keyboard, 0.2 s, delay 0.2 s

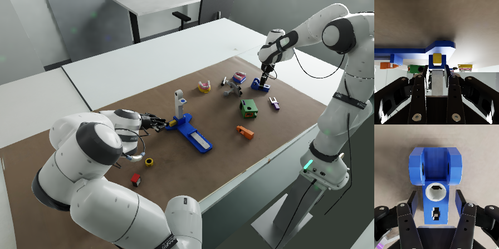R 476 839 1199, 0 100 0, 45 0 89, 58. L -109 803 823, 70 52 50, -59 1 81, 30. Camera 868, 0 70 71, 100 0 0

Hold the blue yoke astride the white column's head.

-
